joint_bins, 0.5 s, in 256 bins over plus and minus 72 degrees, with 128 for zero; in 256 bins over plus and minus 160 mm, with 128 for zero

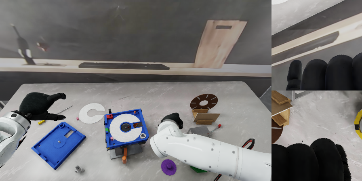R joints -45 -53 7 -97 -82 44 66, 459 -188 67, -4 -12 -99, -95 32 0, 69, tips -24 -107 192, -8 -196 204, 2 -129 114, 45 -151 89, 21 -128 75. L joints 61 -2 -27 -115 28 25 18, 474 315 225, 38 -36 -85, 92 17 34, 68, tips -51 114 210, -45 192 198, -16 130 115, -2 131 104, 11 127 97. Camera 86 -10 711, 72 0 -70, 1 -100 1

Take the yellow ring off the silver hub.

126 126 128 132 130 128 123 186 128 128 128 128 128 128 128 128 128 128 128 128 128 128 128 128 128 128 128 128 128 128 185 128 128 128 128 128 128 128 128 128 128 128 128 128 128 128
